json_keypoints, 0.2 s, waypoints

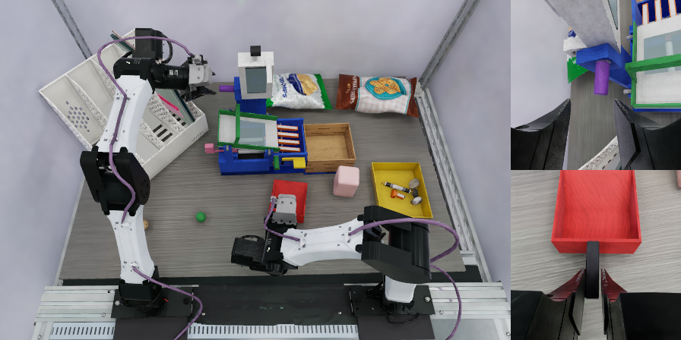R 189 -37 65, 83 -17 -52, -17 -98 5, 14. L 514 147 271, 28 -86 -42, -86 -3 -51, 44. Camera -140 21 964, 49 2 -87, -1 -100 -2
{"right": {"points": [88.4, -17.0, 127.9, 191.4, -20.7, 64.1, 185.7, -54.1, 65.8]}, "left": {"points": [481.3, 250.7, 321.4, 486.9, 145.9, 255.0, 541.9, 147.9, 287.2]}}

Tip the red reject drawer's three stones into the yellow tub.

{"right": {"points": [92.1, -12.6, 134.6, 198.7, -20.9, 79.2, 195.3, -40.6, 79.2]}, "left": {"points": [481.4, 250.7, 321.4, 486.1, 146.0, 254.5, 542.7, 147.9, 287.4]}}
